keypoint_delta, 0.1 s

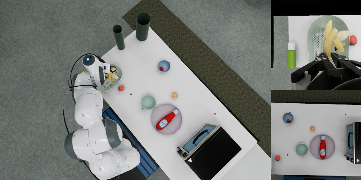R -243 1176 254, 1 100 -2, 69 -2 -73, 20. Camera 1299, 0 99 13, 100 0 0

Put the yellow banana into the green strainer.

R484548505513499489486500518
